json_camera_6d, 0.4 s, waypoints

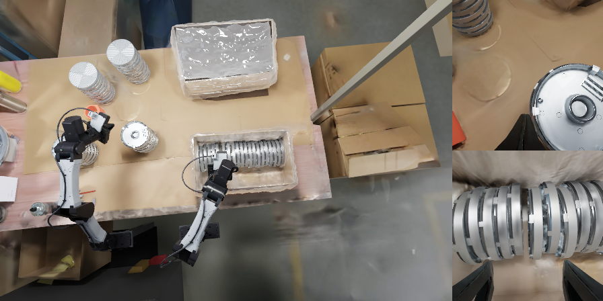R -26 68 1100, 0 -38 92, 100 -4 -1, 59. L -529 -114 1101, 36 -45 82, 85 51 -10, 0. Camera 1317, 0 -17 -98
{"right": {"position": [-0.026, 0.068, 1.100], "rotation": [-0.046, -0.923, -0.381, 0.999, -0.044, -0.015], "gripper": 0.059}, "left": {"position": [-0.529, -0.114, 1.101], "rotation": [0.371, -0.733, -0.569, 0.855, 0.510, -0.099], "gripper": 0.000}}

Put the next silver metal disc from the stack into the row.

{"right": {"position": [-0.036, 0.040, 1.019], "rotation": [-0.050, -0.902, -0.429, 0.998, -0.063, 0.014], "gripper": 0.098}, "left": {"position": [-0.529, -0.114, 1.101], "rotation": [0.371, -0.733, -0.569, 0.855, 0.509, -0.098], "gripper": 0.000}}
